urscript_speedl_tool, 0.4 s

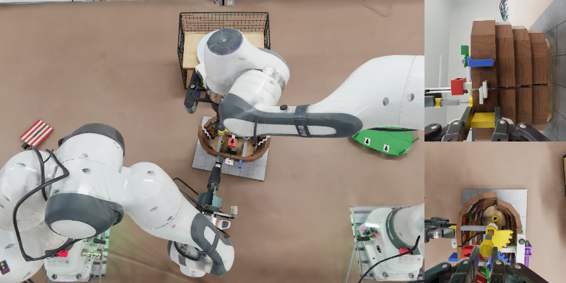R 13 823 348, 1 100 -1, 19 1 98, 18. L -5 945 254, 25 -5 97, -2 100 6, 28. Camera 1065, -3 95 32, 100 3 0

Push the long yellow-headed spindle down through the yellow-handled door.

speedl(in_tool([0.001, -0.002, 0.027, 0.00, 0.00, 0.00]), a=5) # right
rq_move(254) # right
speedl(in_tool([0.000, 0.000, 0.000, 0.00, 0.00, 0.00]), a=5) # left
rq_move(254) # left
